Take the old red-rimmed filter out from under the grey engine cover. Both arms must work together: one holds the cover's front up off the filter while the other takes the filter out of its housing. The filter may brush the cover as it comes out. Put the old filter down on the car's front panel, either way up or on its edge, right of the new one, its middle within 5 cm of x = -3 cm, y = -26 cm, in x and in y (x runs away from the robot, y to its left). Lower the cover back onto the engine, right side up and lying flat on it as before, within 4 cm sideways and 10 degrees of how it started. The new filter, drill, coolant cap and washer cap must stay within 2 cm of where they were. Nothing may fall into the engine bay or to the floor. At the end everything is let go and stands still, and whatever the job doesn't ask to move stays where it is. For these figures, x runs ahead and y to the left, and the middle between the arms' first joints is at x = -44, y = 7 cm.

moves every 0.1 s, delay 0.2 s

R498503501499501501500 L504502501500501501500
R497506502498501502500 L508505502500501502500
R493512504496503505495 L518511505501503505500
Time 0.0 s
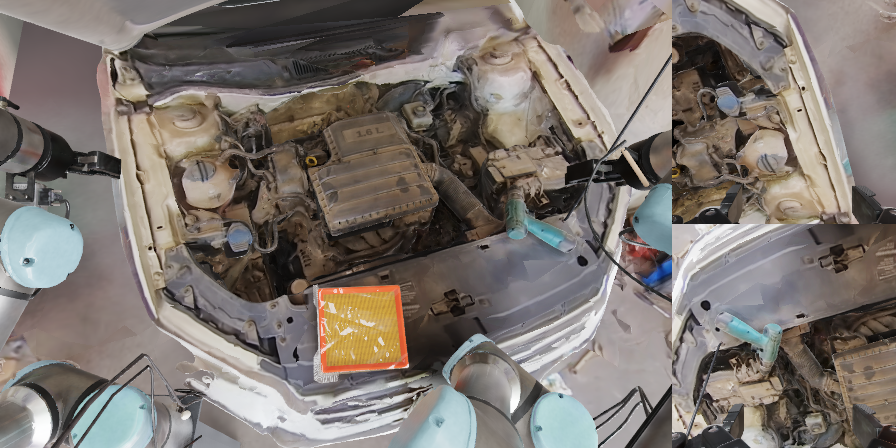C555 R619634368500587549400499502088 L395637373500588548400500500087

R490519506495504508495 L526516507502505507500
R485527509492507512490 L539523511502507510500
R481535511490508515490 L549529514503509513500
R476544514487511519486 L562536518504511516500
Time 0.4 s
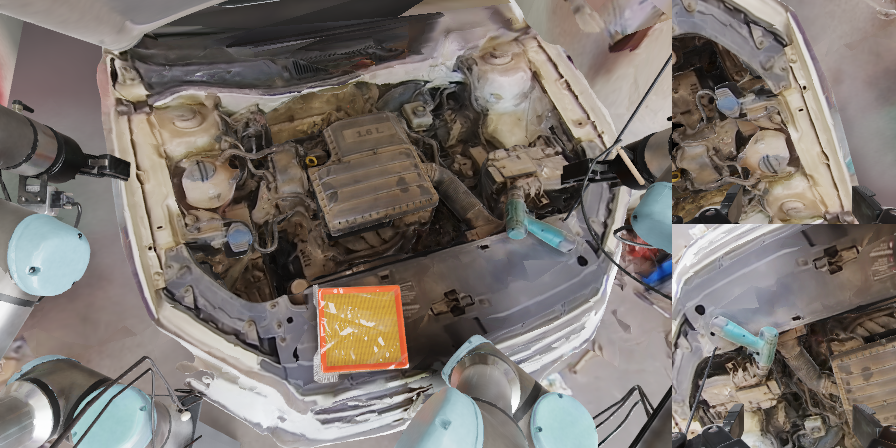C555 R618637368498588547400496504086 L398639373498587548400496502087

R472551517485512522488 L573542521505513519500
R468557519484514525484 L582548523505515521500
R465560520483515527485 L588551524505516523500
R463562521482516528483 L592553525506516524500
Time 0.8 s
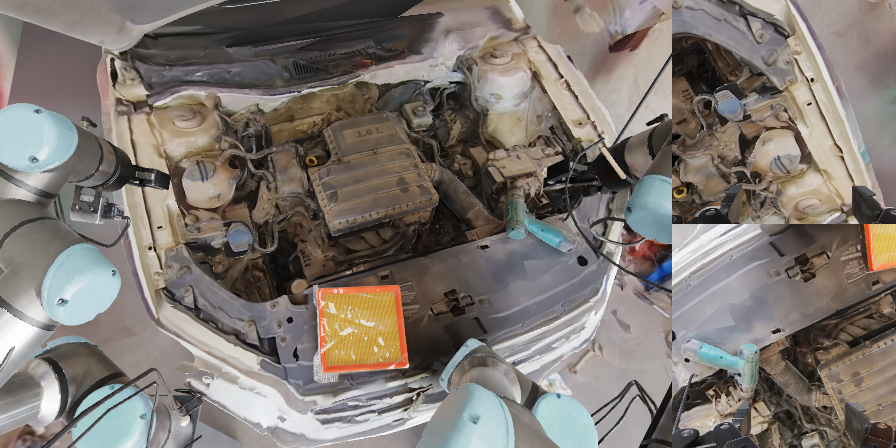C555 R613646372488591539403482513075 L412647377491585551402484510087

R462563521481516529484 L594554525506517524500
R462564521481516529482 L595555525506517525500
R462564521481516529484 L595556525506517525500
R462564521481516529483 L595556525506517525500
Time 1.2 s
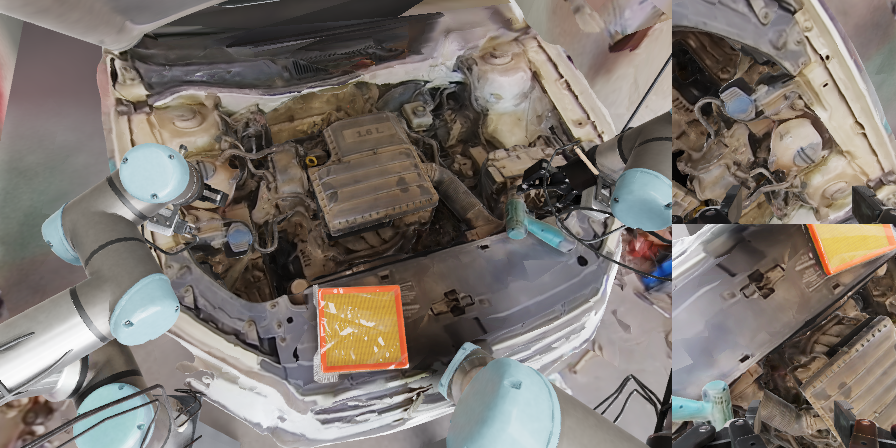C555 R604661377471591530412462529060 L434660383482580557409464522087

R462564522481516528484 L595556525506517525500
R462564522481516529483 L596556525506517525500
R462564522481516529484 L596556525505517525500
R463563522481515528483 L596556526505517524500
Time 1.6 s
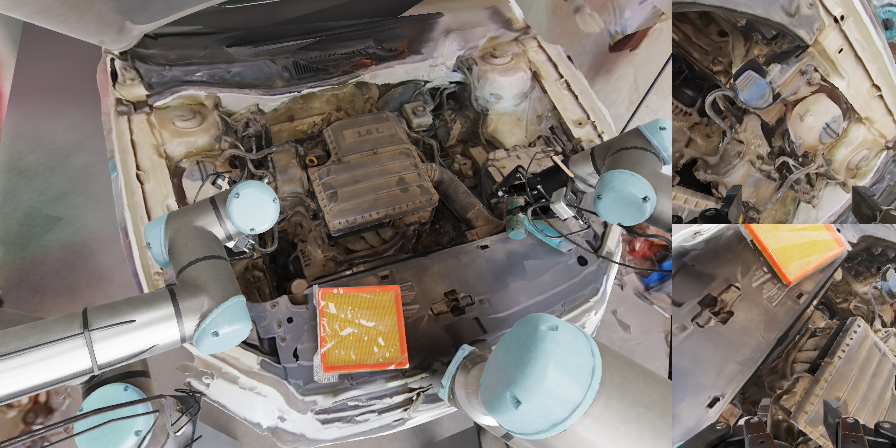C555 R596677383452585521428448546044 L457673388475572564422445531087

R464561521481515528485 L596556526505517524500
R466557520482514526485 L596556526505517524500
R469552518484513524487 L596556526506517525500
R473545516486511520490 L595556525506517525500
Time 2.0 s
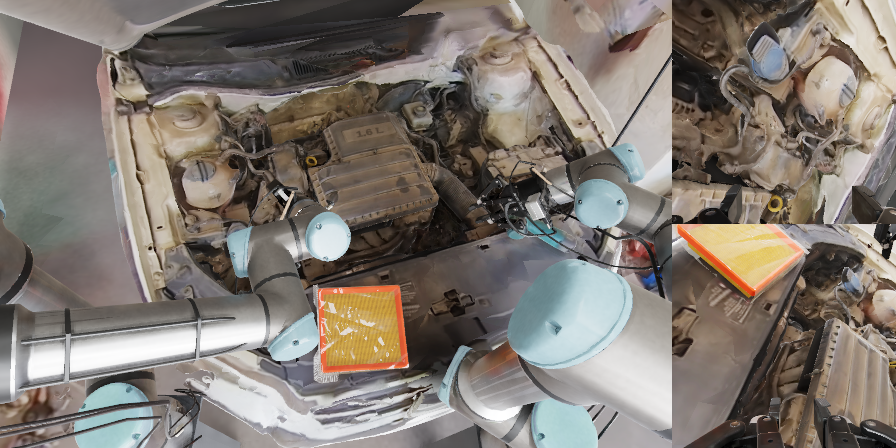C555 R587692388435574517449441563028 L480687394470563571440429538087

R477538513488510517491 L593555525506517524500
R483529510491508513494 L587552523505516522500
R487523508493506510500 L580548521504514520500
R491515505496504507500 L568541518504512518500
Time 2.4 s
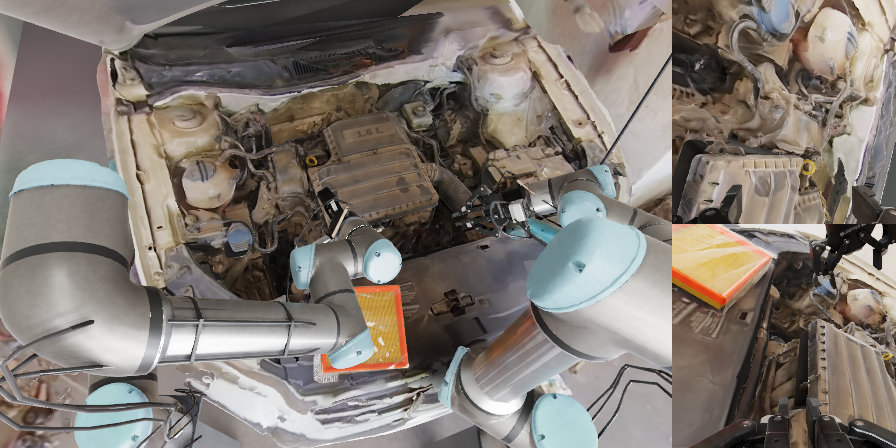C555 R580703393424563516467441574017 L503700400469553579462417541087

R494509503497502504500 L559535516503510515500
R497505501499501502500 L545527512503508512500
R498503501 L535520509502506509500
L523513506501504506500
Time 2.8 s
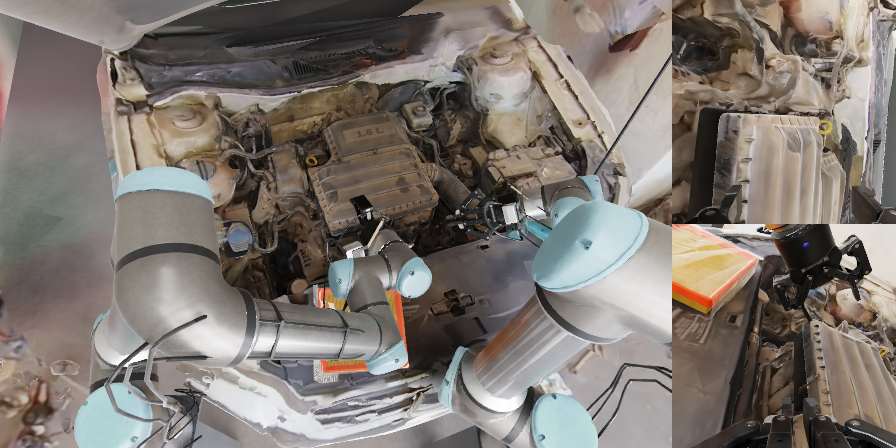C555 R578707394421558516474442577013 L520710404470545584479411541087

L515508503501503503500
L509504501
L505502500
L503501500
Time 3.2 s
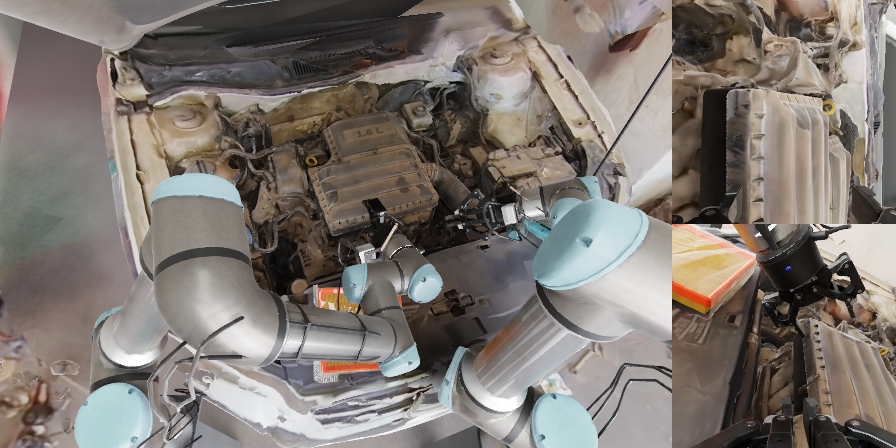C555 R578708394420558517474442578013 L526714405471542586486409540087

L502501500
hold
hold
hold
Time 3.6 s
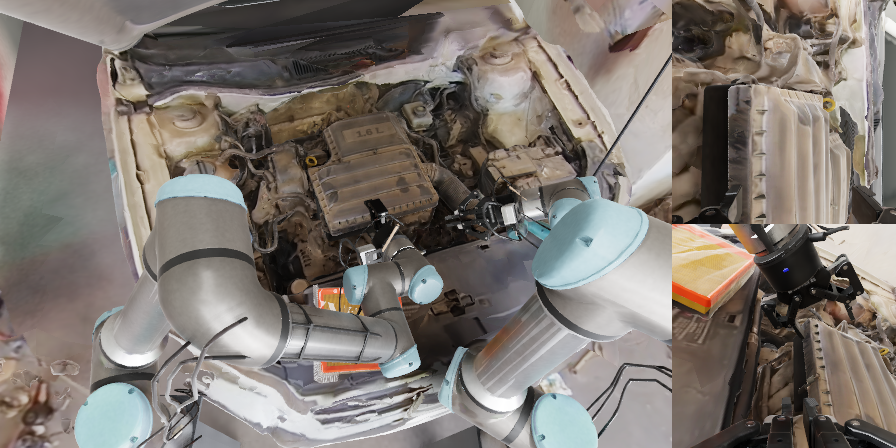C555 R578708394420558516474442578013 L527714406472542586487409540087

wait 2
L499502503499499500500
L499504505498499500500
L497511511495499499500
L495517517493500498500
L495522519492500497500
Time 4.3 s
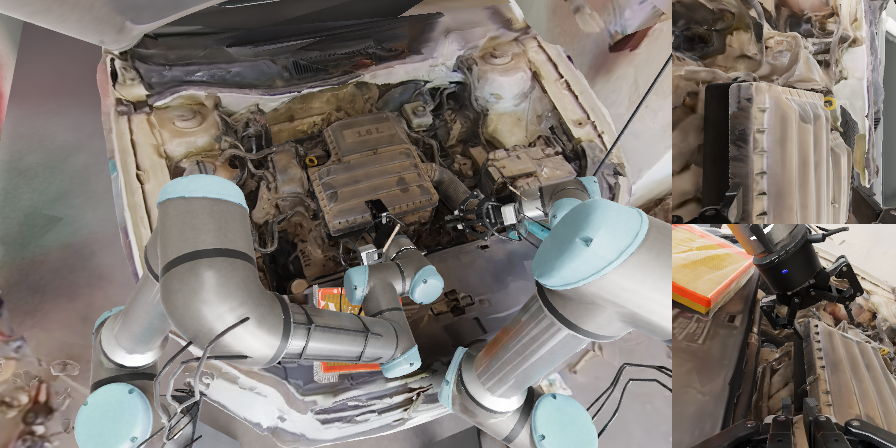C555 R577708394420558516474442578013 L527715406472543586487410540087

L495526520492500497500
L496529516494500498500
L496530513495500498500
L496528511498500499500
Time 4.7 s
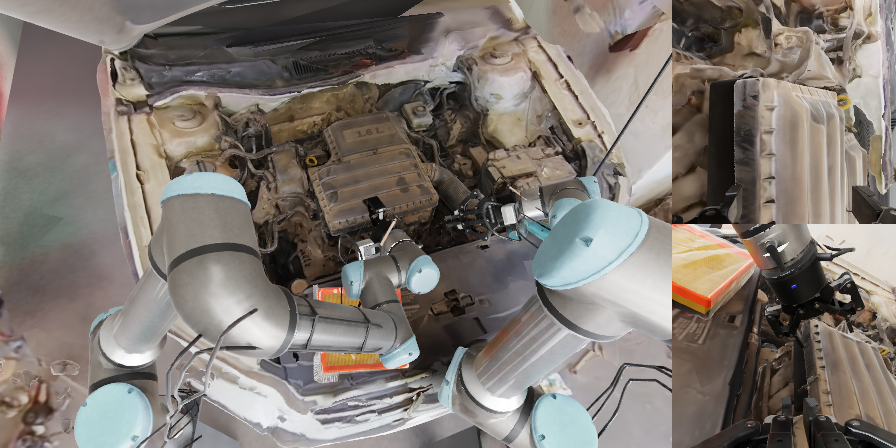C555 R577708394420558516474442578013 L527720410472548583485412546087

L496525510501500500500
L496519509503500501500
L496514508504500502500
L496508506504500502500
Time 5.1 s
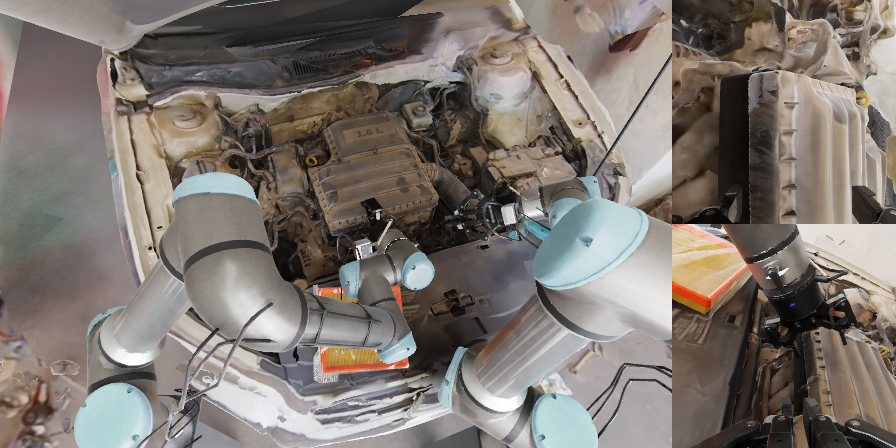C555 R577708394420558516474442578013 L526726413473550582484414548087

L497505504
L497503503
L498502501
L498501501
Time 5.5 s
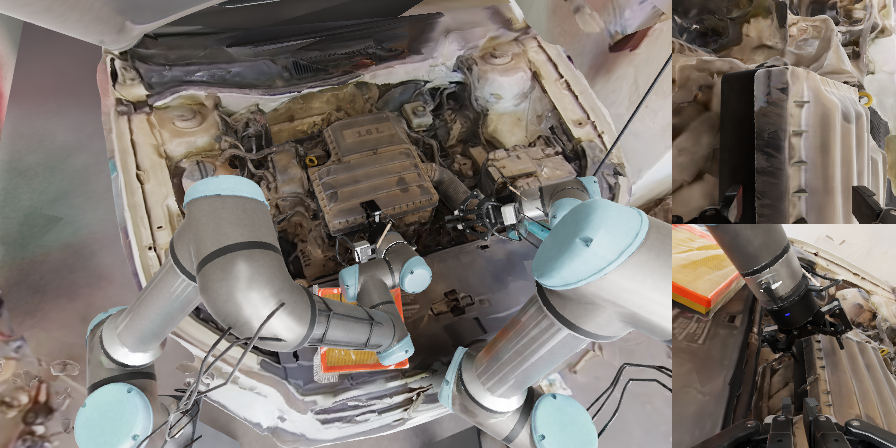C555 R578708394420558516474442578013 L526729414473547584486412545087

L498501501
hold
L498500501
L498500502
L499500503
L499500503
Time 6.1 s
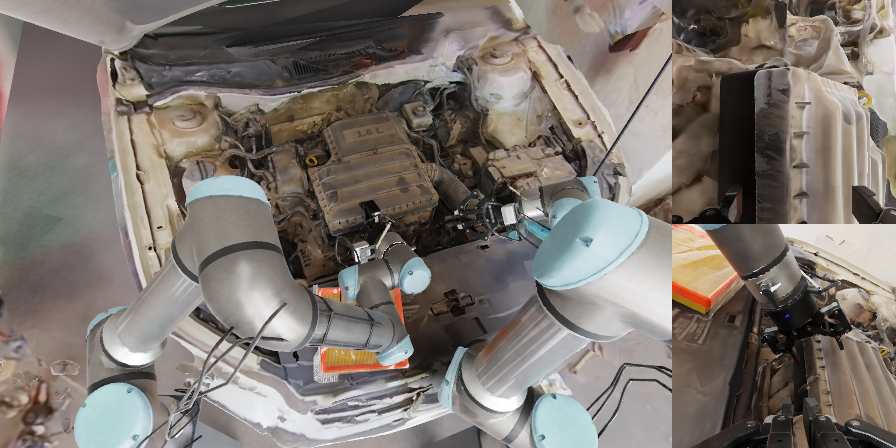C555 R578708394420558516474442578013 L525729414472547584486411544087

L499500503
L500500503
L500499504
L500499504
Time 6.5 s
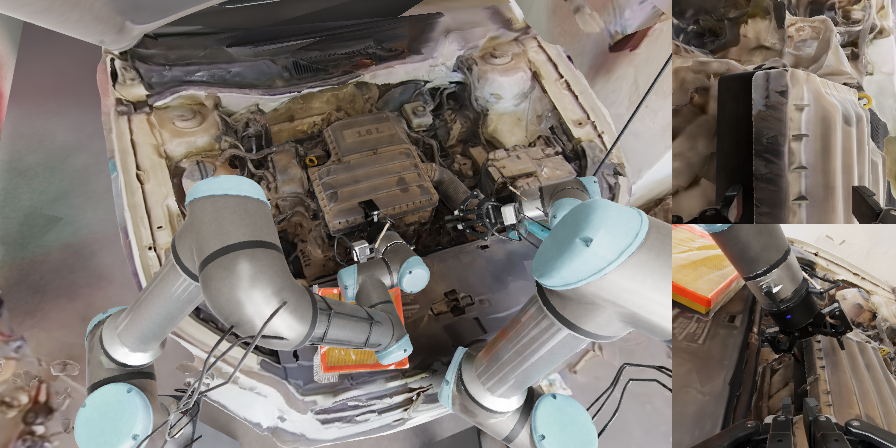C555 R578708394420558516474442578013 L525729415472547584486411544087

L500499504
L500499504
L500500503
L500500503
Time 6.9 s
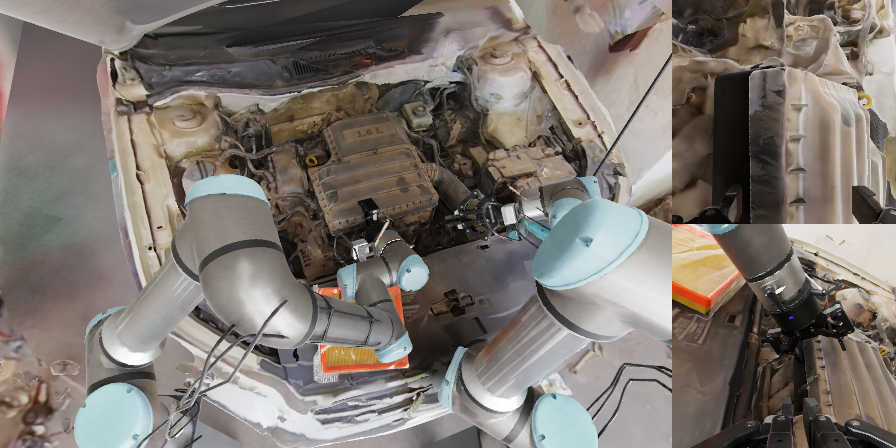C555 R578708394420558516474442578013 L524729416472547584486411544087

L500500503
L500499504
L500499504
L500500500
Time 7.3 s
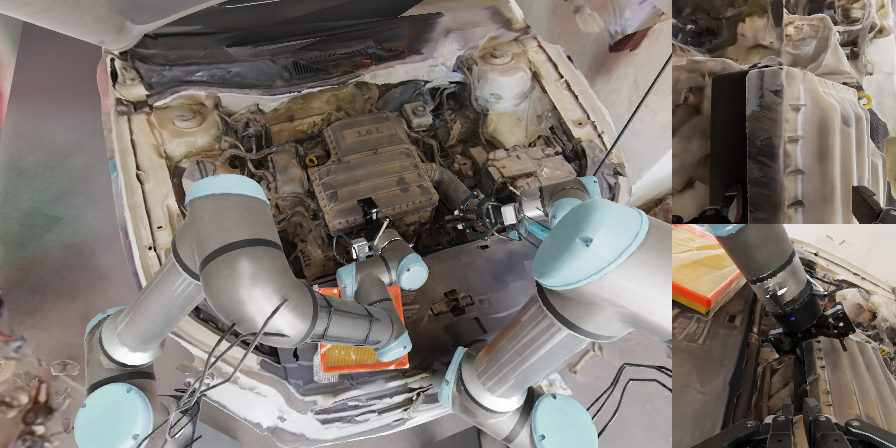C555 R578708394420558516474442578013 L524729417472547584486411544088

hold
L500500499
L500499498
L501499499
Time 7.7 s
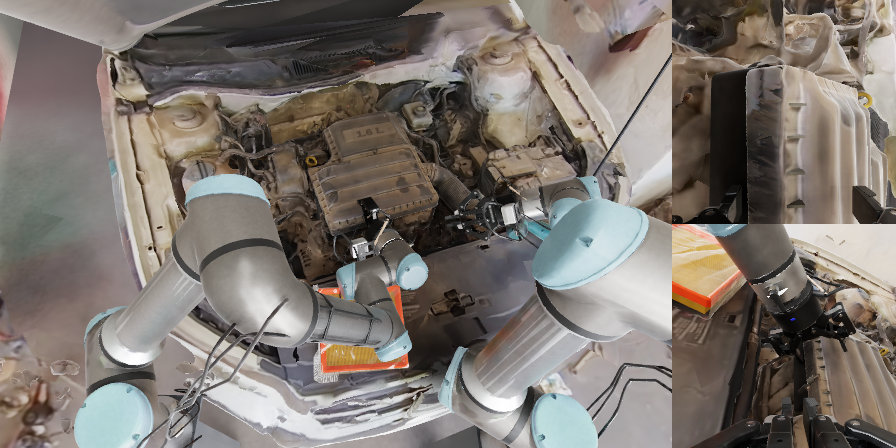C555 R578708394420558516474442578013 L524729417472547584486412545088

L501498499
L502496498502500501500
L503494498503500501500
L504490497507500502500
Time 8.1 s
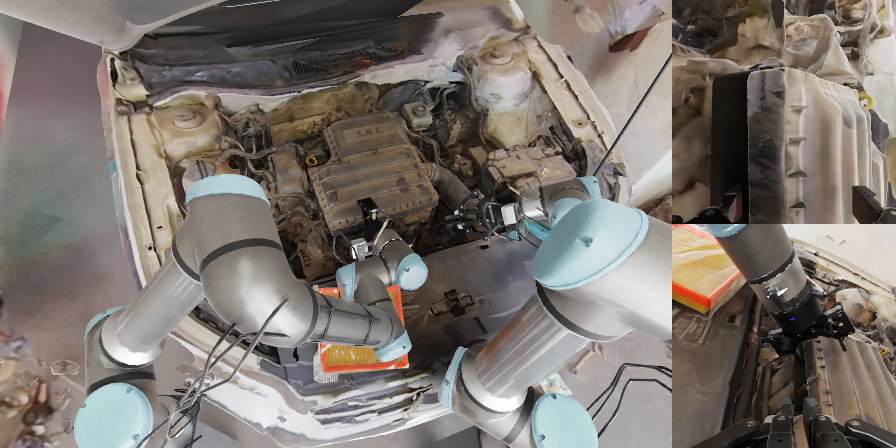C555 R578708394420558516474442578013 L524730417472547584486411544088

L504486496510500503500
L504485496512500504500
L504485496512500504500
L502489499511500504500
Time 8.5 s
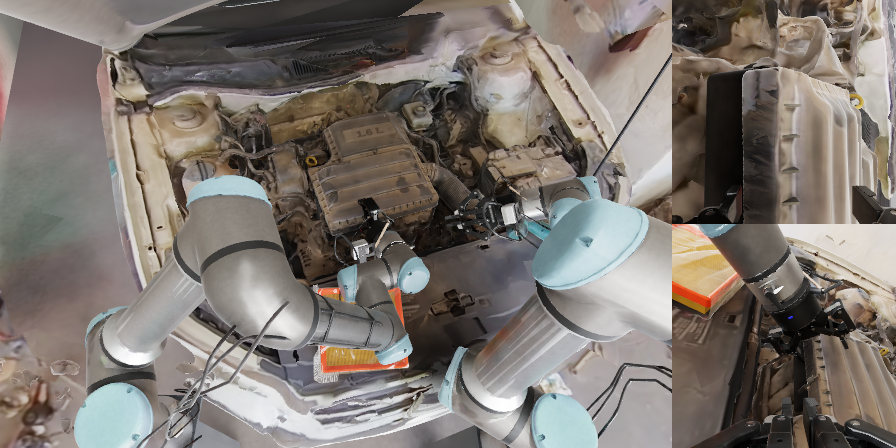C555 R578708394420558516474442578013 L524727416471542586487409540088

L501492501509500503500
L500495503507500503500
L499496504505500502500
L500495503504500502500
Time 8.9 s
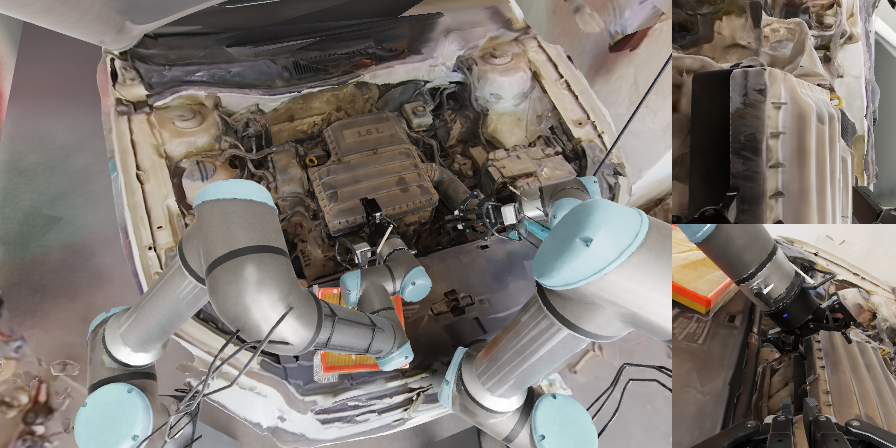C555 R578708394420558516474442578013 L525724416470533590490406531088

L500494502504500501500
L501489500505500502500
L502484498507500503500
L503479496510500504500
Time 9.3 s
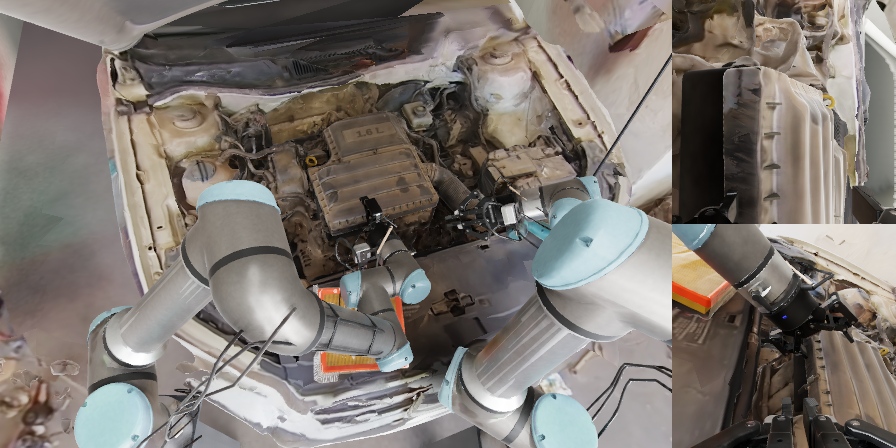C555 R578708394420558516474442578013 L524723417469529591491404527088

L504475494512500504500
L505479492511501503481
L506485490510501503481
L506491490506501501464
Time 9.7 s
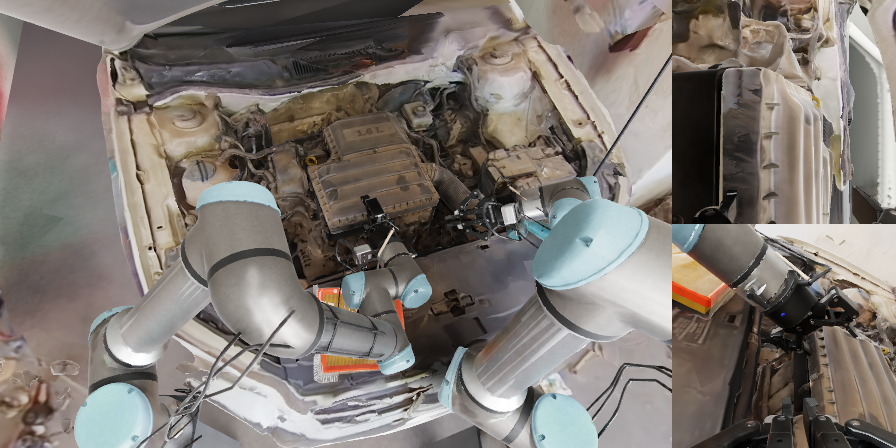C555 R578708394420558516474442578013 L525719416468521592494402521088

L506496490503501501464
L505500491501500500460
L505503492500500499466
L504504493500500499467
